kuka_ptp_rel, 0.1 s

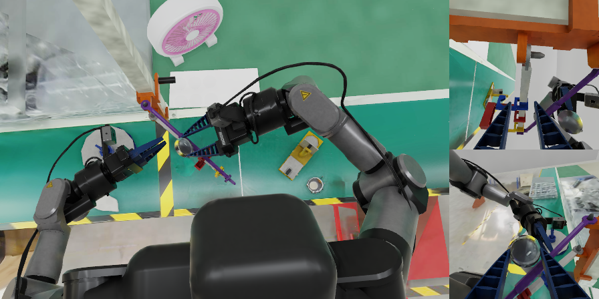R joints -40 -39 32 -100 69 -67 31, 293 70 290, -25 91 -33, 97 22 -12, 44. L joints 4 43 -16 -84 -31 -60 -63, 324 154 180, 48 -88 -1, 10 4 99, 33. Camera 129 3 1147, 17 -1 -99, -8 -100 0

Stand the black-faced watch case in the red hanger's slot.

R: PTP_REL {A1 0.06, A2 0.06, A3 -0.05, A4 0.11, A5 -0.10, A6 -0.09, A7 -0.04}
R: GRIP(0.0)
L: GRIP(33.9)
